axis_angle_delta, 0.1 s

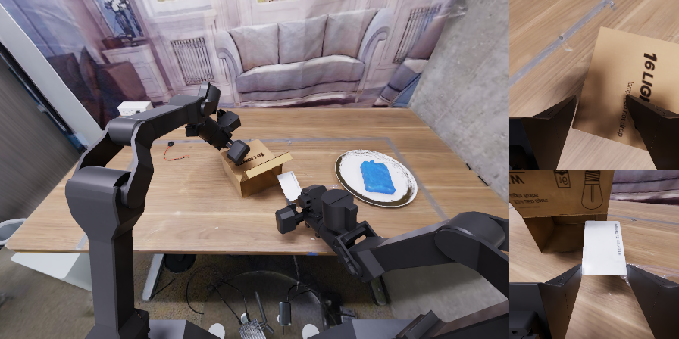R 345 -90 62, 85 34 -40, 37 -93 0, 52. L 510 101 102, 37 -37 -85, -70 -71 0, 61. Camera 8 23 542, 69 1 -73, 0 -100 -1

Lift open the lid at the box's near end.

right position: -0.6 1.3 -0.7; rotation: 0.32 -0.95 0.03 1.4; gripper: 4.8
left position: -0.1 0.0 -0.7; rotation: 0.60 0.79 0.10 1.4; gripper: 6.1
